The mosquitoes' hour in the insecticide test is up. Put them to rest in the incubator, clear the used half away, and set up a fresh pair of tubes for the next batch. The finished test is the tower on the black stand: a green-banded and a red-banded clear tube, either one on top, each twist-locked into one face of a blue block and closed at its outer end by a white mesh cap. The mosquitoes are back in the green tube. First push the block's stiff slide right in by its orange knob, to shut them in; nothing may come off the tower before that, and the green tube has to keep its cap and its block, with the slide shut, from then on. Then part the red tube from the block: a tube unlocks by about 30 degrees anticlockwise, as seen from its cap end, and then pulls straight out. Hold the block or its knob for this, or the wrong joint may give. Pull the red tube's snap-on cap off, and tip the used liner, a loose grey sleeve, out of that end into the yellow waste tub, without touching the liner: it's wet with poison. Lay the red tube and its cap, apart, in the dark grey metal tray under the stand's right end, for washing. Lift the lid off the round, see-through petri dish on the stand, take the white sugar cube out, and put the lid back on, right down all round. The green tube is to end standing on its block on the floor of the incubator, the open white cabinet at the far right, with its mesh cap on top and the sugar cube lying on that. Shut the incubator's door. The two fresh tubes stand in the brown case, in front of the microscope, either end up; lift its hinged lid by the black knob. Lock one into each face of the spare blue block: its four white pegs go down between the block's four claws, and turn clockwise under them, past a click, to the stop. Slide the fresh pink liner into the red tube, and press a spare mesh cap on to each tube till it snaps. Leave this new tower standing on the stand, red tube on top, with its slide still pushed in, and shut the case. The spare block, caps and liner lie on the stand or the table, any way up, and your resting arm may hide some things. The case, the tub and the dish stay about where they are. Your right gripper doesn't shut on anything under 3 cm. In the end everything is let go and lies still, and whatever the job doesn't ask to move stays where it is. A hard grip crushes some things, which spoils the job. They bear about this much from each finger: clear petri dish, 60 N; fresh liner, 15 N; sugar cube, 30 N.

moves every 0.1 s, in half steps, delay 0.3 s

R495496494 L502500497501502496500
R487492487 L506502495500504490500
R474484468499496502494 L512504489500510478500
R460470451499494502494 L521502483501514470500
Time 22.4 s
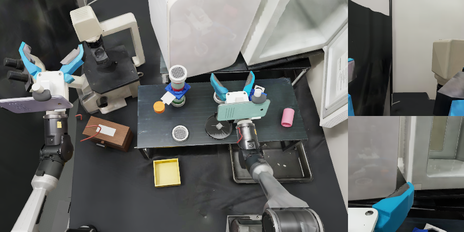C567 R549669363497497600600493503122 L412625363497464593600500503122

R450460442501492503482 L527498477502516465500
R448458438499490504484 L527494475504516466500
R451462440499490504493 L524494475502516468500
R448464441499490504485 L526494476502516468500
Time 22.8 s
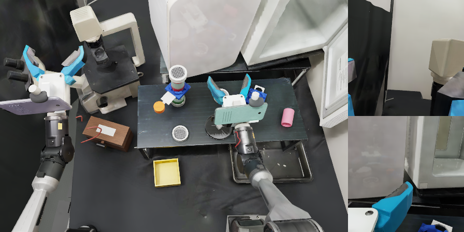C567 R543666357494498600600494506108 L414627362497465594599486498122

R444466440499488504486 L527494475502518465500
R453472449501490503494 L525494478503514471500
R450472452498488503485 L525496478501514470500
R443472452498484503485 L526496476502516468500
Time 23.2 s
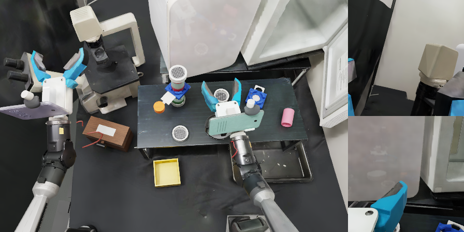C567 R533660348487498599599497513088 L417628359498465594594468490122

R447474457498484503494 L522494479501514470500
R439470466498482503500 L523494477502516468500
R428466471497480501500 L526494476504516466500
R435466478497482501500 L522496479502514468500
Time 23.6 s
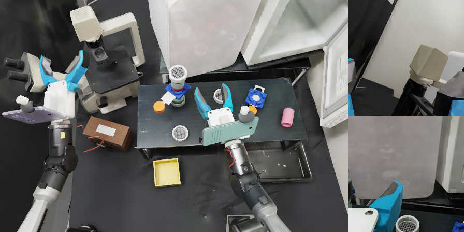C567 R524658340479500598598499521074 L420629357498465594587452484122

R437468486496484499500 L526494476502516465500
R437470493491482499500 L526490472504518462500
R446472497491486499500 L529492469503520456500
R459482504493490500500 L531494468503522453500
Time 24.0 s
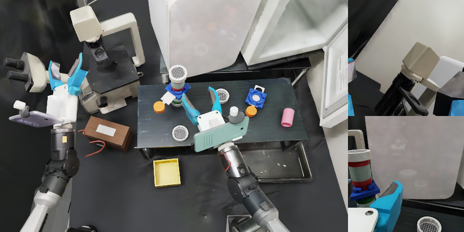C567 R513656336469504595595500531074 L423630354499466594576439479122

R474492502497494498500 L530492467503522453500
R489494502 L529492469504522452500
R493492500 L530492470504522452500
R494490501 L530492470504522452500
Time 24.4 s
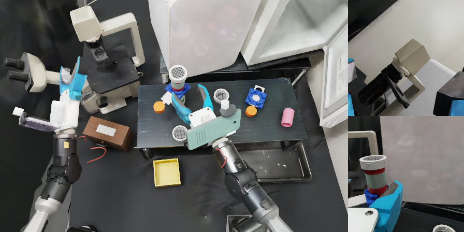C567 R506653336463508593593500537074 L428631350500466594557422472122

R496488502 L529490469504520452500
R496488502 L527488467504520452500
R497490501 L525488466504520452500
R497496501 L524488468503522453500
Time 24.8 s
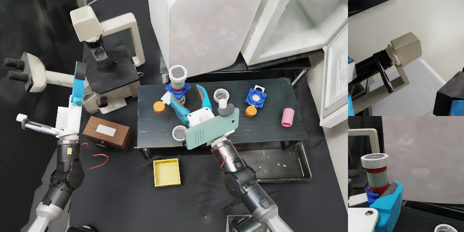C567 R506653336463509592593500537074 L433632346502467594532411468122

L524488468504522452500
L524488468504522452500
L527490467503522453500
L524490468503522453500
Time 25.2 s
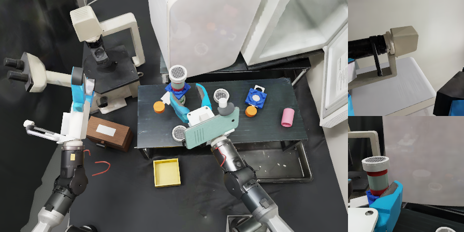C567 R505652336462508592593500538074 L437632343504467594505406467122

L524490468502522451500
L524490468502522451500
L522488467502522451500
L522488467501522452500
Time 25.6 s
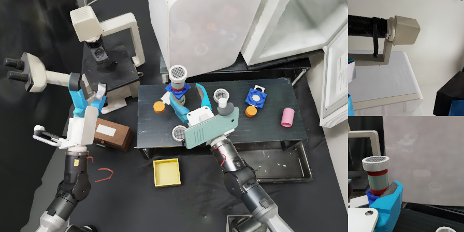C567 R505652336462508592593500538074 L442633339506466594478408468122

L522488467501522452500
L521490469501522452500
L521492469501522452500
L521492469501522452500
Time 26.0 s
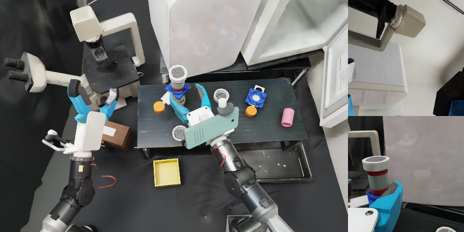C567 R505652336462508592593500538074 L447633334508466594452416474122

L520492467501522452500
L519490469499524451500
L517492471500522454500
L516492472499520458500
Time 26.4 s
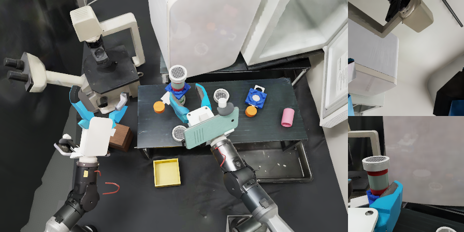C567 R505652336462508592593500538074 L452634330510465593428433483122

L513492477501516467500
L511494481500514471500
L511496483501512474500
L513498485501512474500
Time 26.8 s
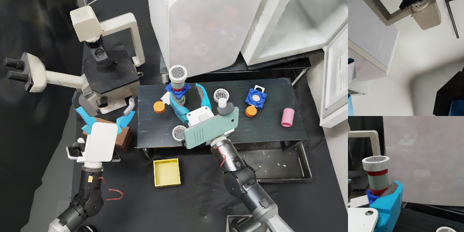C567 R505652336462508592593500538074 L454634327512464592415448491122

L511500488499510480500
L510502490500510483500
L508502491500508486500
L507500493501506488500
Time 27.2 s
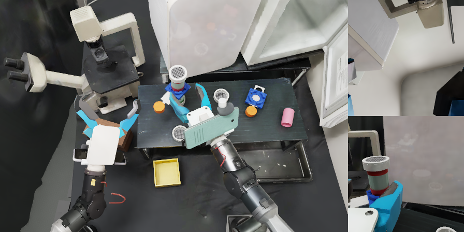C567 R505652336462508592593500538074 L456633324513462592409460496122

L506500495500504493500
L505500496
L504502498
hold
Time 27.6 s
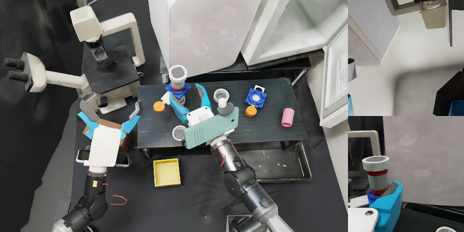C567 R505652336462508592593500538074 L457633323513462591406465499122

hold
hold
hold
hold
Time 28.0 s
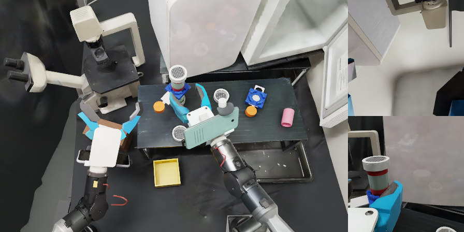C567 R505652336462508592593500538074 L457633323513462591406466499122

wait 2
R497500508
R494500513
R489500524
R487498530
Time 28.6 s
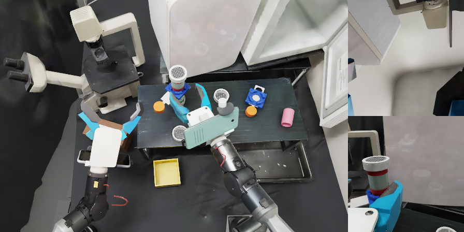C567 R505652337462509592593500538074 L457634323513461591406466499122

R485496533502498501500
R484496530
R491496523
R494496520
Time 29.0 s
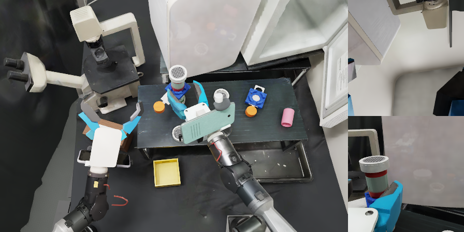C567 R502653341462509592592501538074 L457634323513462591406466499122

R497496519
R497496519
R498496518
R498496518
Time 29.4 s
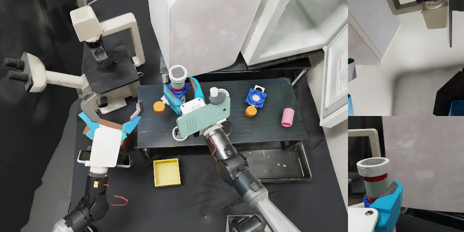C567 R500654344461509592592501539074 L457634323513462591406466499122

R498496518
R499496516
R500494510502500501460
R504494505502500501460
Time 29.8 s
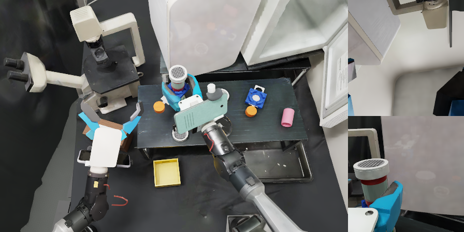C567 R499654347461509592592501539074 L457634323513462591406466499122

R505494503502500501460
R503496502500500500460
R502496501500500500460
R502496501500500500460
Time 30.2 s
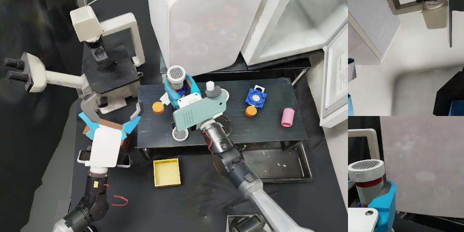C567 R499654348461509592592501539044 L457634323513462591406466499122

hold
hold
hold
hold
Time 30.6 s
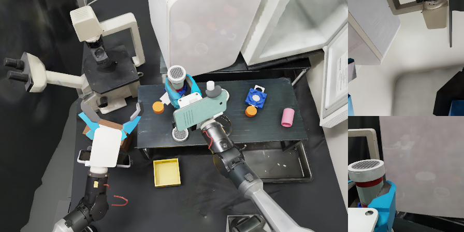C567 R499654348461509592592501539044 L457634323513462591406466499122

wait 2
R501488498 L502502494500504500500
R501478498 L502506489498508499500
R503458499 L508512474496518495489
R504436501 L515516460497528491489
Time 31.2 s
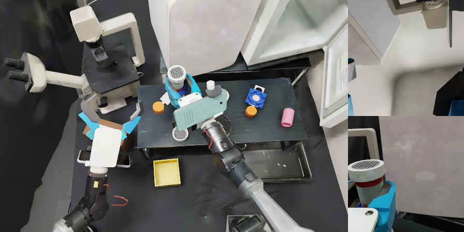C567 R499654348461510592592501539044 L457634323513462591406467500122

R504412501494498501490 L518520449492534483469
R506392499492496502490 L518524445490538479474
R504374498489494502490 L506520448485536475460
R501370496488492504490 L496518456485532473471
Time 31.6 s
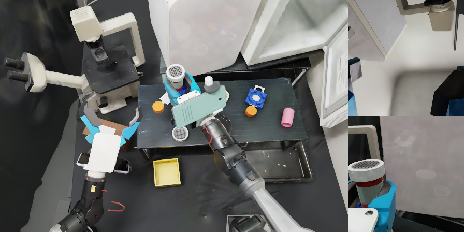C567 R498650349460518590591500540044 L459638317524464590405474515093

R499404494492494504490 L496510471489522480485
R487420494493492507490 L501506488488518482500
R475424495492490509490 L504502501488518482500
R475430495493490510490 L502498504490514483500
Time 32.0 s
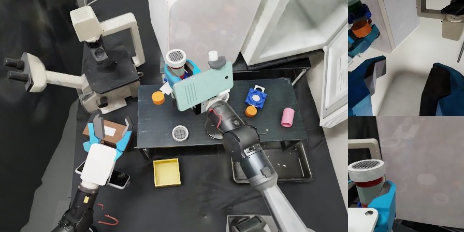C567 R499633349457525587590503543044 L458641311533467588406491532059

R459426486500488514490 L505492503495512487500
R444424479505486518490 L504488505497508491500
R445434482505486518490 L503488507498506492500
R430446474508484517490 L502486504
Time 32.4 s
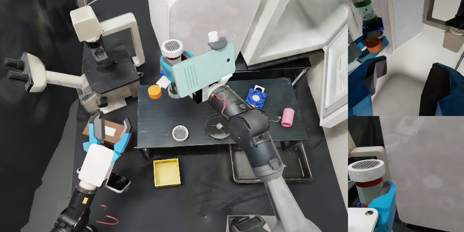C567 R495627349453529583588507547044 L459642311536469588408501538059

R422456469510482514490 L501488503
R430460472511484512490 L498484499
R436468481515488510490 L497484498
R446476487519492508490 L497484498
